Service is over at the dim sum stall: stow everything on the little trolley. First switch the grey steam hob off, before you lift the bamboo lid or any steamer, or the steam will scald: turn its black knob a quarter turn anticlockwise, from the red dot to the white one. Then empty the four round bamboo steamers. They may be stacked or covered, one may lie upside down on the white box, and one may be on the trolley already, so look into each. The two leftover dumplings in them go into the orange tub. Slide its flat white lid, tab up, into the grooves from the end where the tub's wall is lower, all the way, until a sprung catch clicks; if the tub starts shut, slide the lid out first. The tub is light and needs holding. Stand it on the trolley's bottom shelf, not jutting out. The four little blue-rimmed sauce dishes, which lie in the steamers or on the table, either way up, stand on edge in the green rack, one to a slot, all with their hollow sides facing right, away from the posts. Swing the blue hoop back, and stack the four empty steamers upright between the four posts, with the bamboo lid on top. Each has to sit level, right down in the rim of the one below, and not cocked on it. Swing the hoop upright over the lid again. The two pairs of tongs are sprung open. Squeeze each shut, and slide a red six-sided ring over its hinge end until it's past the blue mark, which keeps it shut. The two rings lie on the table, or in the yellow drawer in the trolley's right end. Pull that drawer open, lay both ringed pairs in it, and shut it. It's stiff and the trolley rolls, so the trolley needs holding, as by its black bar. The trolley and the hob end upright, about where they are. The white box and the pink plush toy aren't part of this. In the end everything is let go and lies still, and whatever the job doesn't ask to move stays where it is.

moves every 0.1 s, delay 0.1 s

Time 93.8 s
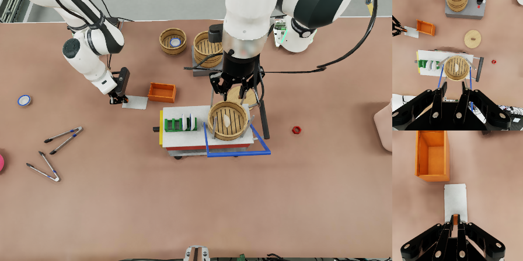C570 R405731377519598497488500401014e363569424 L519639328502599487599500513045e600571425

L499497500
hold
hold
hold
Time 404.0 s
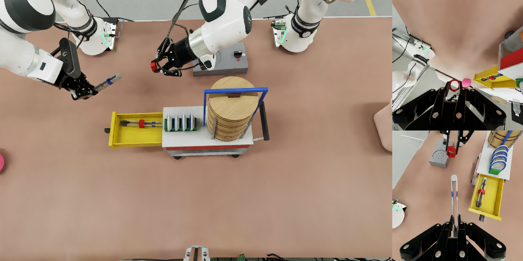C570 R402667353534593514534501406016e363561455 L453663374417555499526538411032e588573430

R513494510 L472484488506493511490
R510494508 L475487489505494509490
R508494507 L478489489504495508490
R508494506 L479490489503495507490
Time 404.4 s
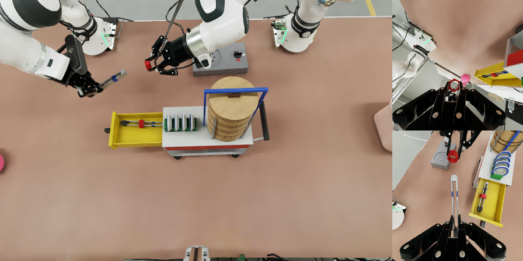C570 R406666355535593515537501407016e363561456 L449659373413550496529544415032e587574429

R508494506 L479490489503495507490
R508495506499503501490 L479489490504495508490
R508495506499503501490 L479489491504495508490
R506495505499504502490 L481492491503496507490
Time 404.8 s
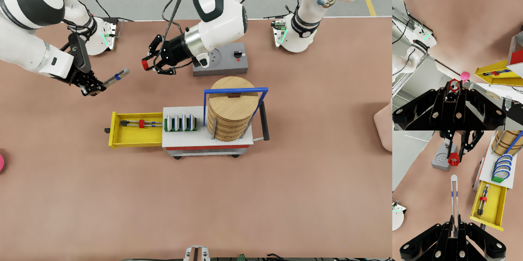C570 R408666356535592515538501408016e363561456 L447657372412547494530547417032e587574429

R503495503499504502490 L483494492502497505490
R501495502498504502490 L485496492501498504490
R500495502498504502490 L485497493501498504490
R499495501498504502490 L486497493501499504490
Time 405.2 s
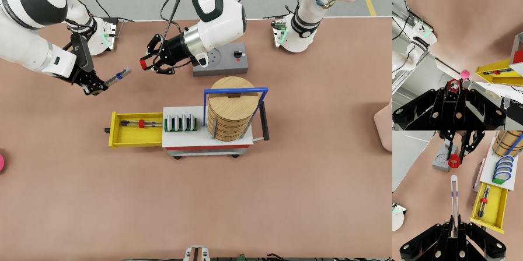C570 R410666357535592516539501408016e363561457 L446656371411545493531548418032e586574428

R499495501498504502490 L486497493501499504490
R499495501498504501490 L487497493501499503490
R499497501499503501490 L491498494501499503490
R499499501 L495498495
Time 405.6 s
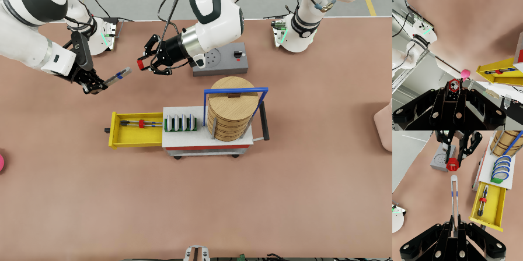C570 R410665357534593513536500407016e363561458 L443656370410543493530550419032e585576427

L499499498
L501498501
R500501498 L502498503
L502498503
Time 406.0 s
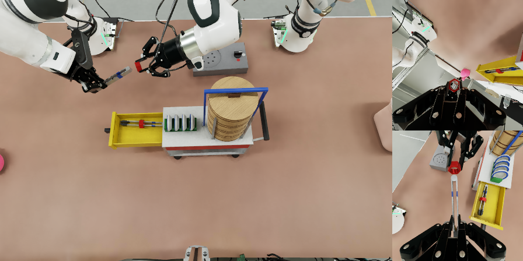C570 R410665357534593512535500406016e363561460 L442656369410542492530550419032e584577425

L502498502
L503499502
L503499502
L503499502
L503499502
L503499502
L503499502
L503500502
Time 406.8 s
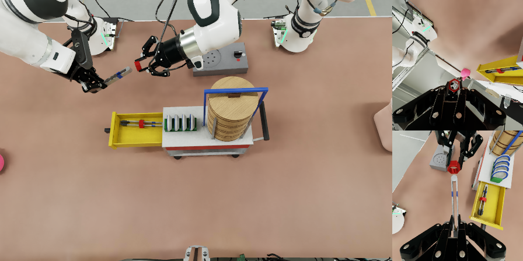C570 R409665357534593512534500406016e363561460 L441655369409542492530550419032e584577426

L503501502
L502501501
hold
hold
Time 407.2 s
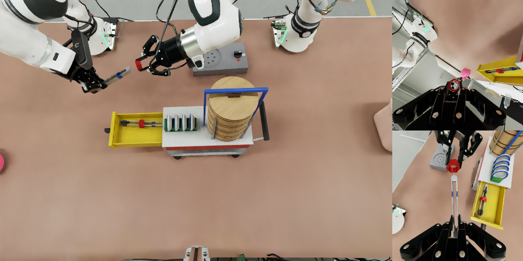C570 R409665357534593513534500406016e363561460 L442655370410542492530550419032e585576426

hold
hold
hold
hold
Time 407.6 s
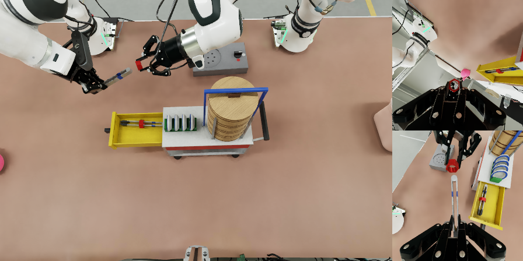C570 R410665356534593513534500406016e363561459 L442655369410542492530550419032e585576426

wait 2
R502500504
R505500505
R504500505
R506500506
R506500506500502499490
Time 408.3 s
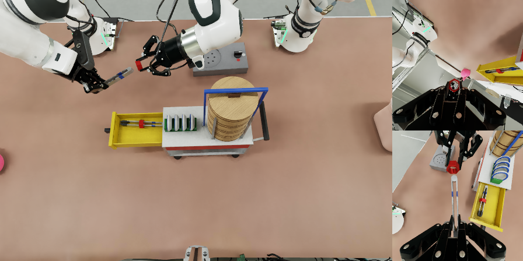C570 R411665357534593513535500406016e363561459 L442655369409542492530550419032e585576426

R506500506
R507500507
R508500508
R507500507
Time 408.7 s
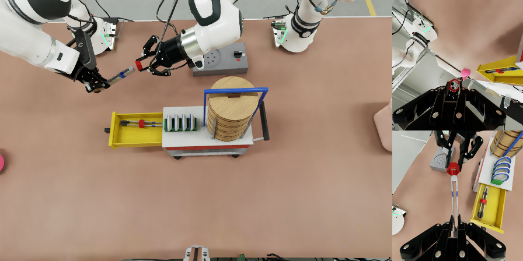C570 R412665358534593514535501406016e363561459 L442655369409542492530550419032e585576426

R506500506
R504500505
R503500505
R503500505
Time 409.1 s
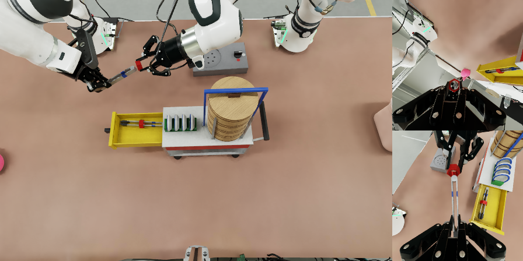C570 R413665358534593514535501406016e363561459 L442655369409542492530550419032e585576426

R501500504
R499500504
R498500503
R497499502
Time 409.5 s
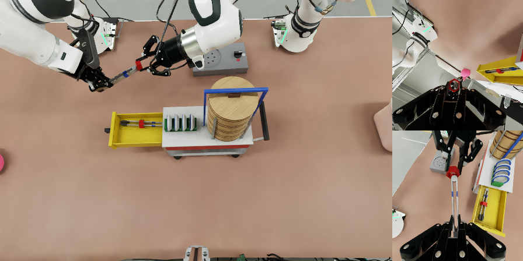C570 R415665359536592514534501406016e363561460 L442655369409542492530550419032e585576426

R497498502
R498498501
hold
hold
